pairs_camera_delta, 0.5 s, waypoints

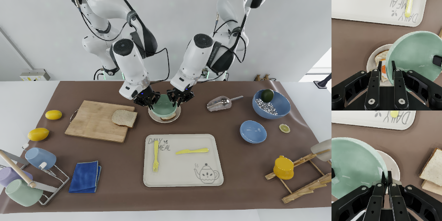R -73 -19 786, 19 56 81, -97 20 9, 6. L 52 -33 796, -22 59 77, -97 -4 -24, 22. Camera 795, 1 -59 -81

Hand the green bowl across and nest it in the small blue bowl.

R: position x=+0 y=-1 z=+0 rotation rx=+0.1 ry=-0.1 rz=-0.2 grip=+29 | L: position x=-1 y=+0 z=+0 rotation rx=-0.2 ry=+0.1 rz=-0.2 grip=-22
